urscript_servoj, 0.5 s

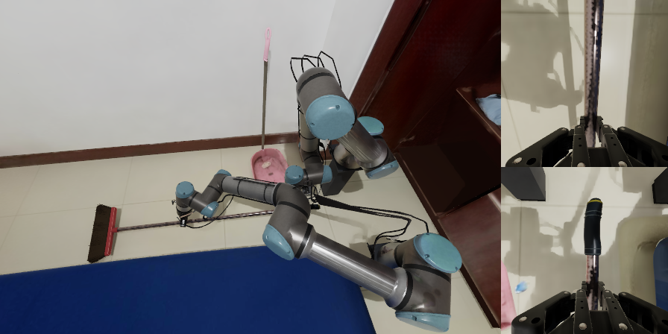R joints 90 -46 147 -186 -84 3, 298 -89 173, -9 11 -99, 6 99 11, 21. L joints 55 0 27 -125 -77 -30, 857 -117 114, 24 9 -97, 6 99 11, 21. Camera 564 330 1266, -7 -54 -84, -99 13 0
servoj([1.5691, -0.7959, 2.5592, -3.2459, -1.4601, 0.0483]) # right
rq_move(194) # right
servoj([0.9649, -0.0061, 0.4690, -2.1830, -1.3525, -0.5183]) # left
rq_move(194) # left

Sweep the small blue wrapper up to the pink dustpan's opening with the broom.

servoj([1.6059, -0.6126, 2.5202, -3.4265, -1.4635, 0.0937]) # right
rq_move(255) # right
servoj([0.9658, 0.0203, 0.4938, -2.2675, -1.3395, -0.5028]) # left
rq_move(255) # left
